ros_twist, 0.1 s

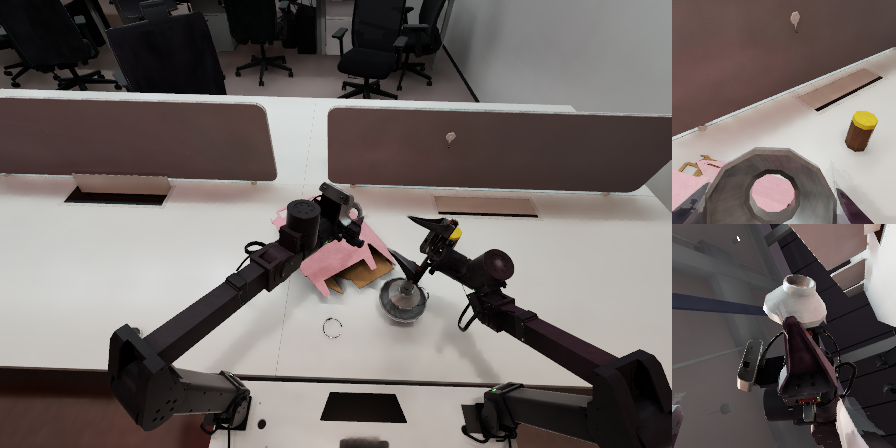R 302 -72 298, 44 87 20, -40 39 -83, 85. L 371 45 292, 76 -58 -27, -61 -79 0, 64. Camera -100 75 817, 64 0 -77, 2 -100 2

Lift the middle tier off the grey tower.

right_twist: {linear: {x: -0.169, y: -0.113, z: -0.075}, angular: {x: -1.36, y: -1.10, z: -0.69}}
right_gripper: {position: 0.086}
left_twist: {linear: {x: -0.038, y: 0.237, z: -0.118}, angular: {x: 0.17, y: 0.38, z: 0.67}}
left_gripper: {position: 0.054}
